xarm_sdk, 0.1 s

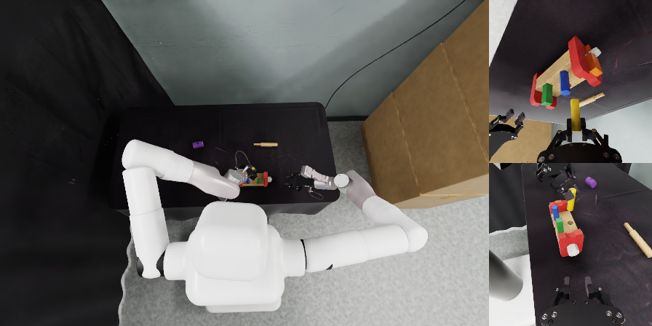R 326 -262 81, 24 79 -57, 96 -29 1, 28. L 370 -83 141, 45 -38 -81, 71 70 6, 15. Camera 19 -23 1189, 35 -2 -94, -4 -100 1
right.set_servo_cartesian([325.7, -262.1, 81.4, 179.3, -55.4, 73.7])
right.set_gripper_position(334)
left.set_servo_cartesian([370.1, -82.6, 141.0, 175.6, 35.7, 131.8])
left.set_gripper_position(177)

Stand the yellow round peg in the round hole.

right.set_servo_cartesian([325.5, -262.1, 81.2, 179.3, -55.5, 73.7])
right.set_gripper_position(338)
left.set_servo_cartesian([366.7, -84.4, 128.7, 175.7, 35.4, 131.6])
left.set_gripper_position(0)
